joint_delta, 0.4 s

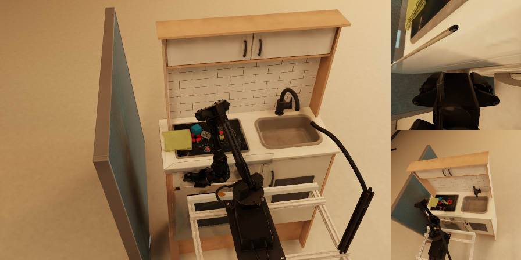R joints 30 39 68 -21 -72 57, 178 163 3, 48 65 -59, 4 -69 -73, 53. Camera -755 241 1094, 74 -7 -67, -10 -99 0

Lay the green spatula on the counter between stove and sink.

R505466520507533475503
